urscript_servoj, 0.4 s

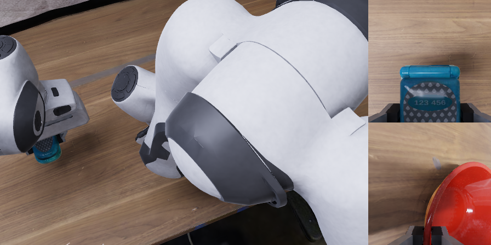R joints 38 30 -26 -131 -30 144 91, 481 -210 51, -4 -53 -85, -7 -85 53, 7. L joints -7 22 -8 -125 5 147 26, 543 112 124, 0 0 -100, 2 -100 0, 52. Camera 22 29 883, 50 -22 -84, -40 -92 0
servoj([0.6719, 0.5307, -0.4529, -2.2873, -0.5310, 2.5118, 1.5915]) # right
rq_move(232) # right
servoj([-0.1181, 0.3849, -0.1339, -2.1865, 0.0872, 2.5668, 0.4596]) # left
rq_move(85) # left

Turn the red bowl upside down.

servoj([0.4923, 0.3502, -0.3515, -2.3416, -0.3143, 2.4843, 1.2760]) # right
rq_move(255) # right
rq_move(102) # left
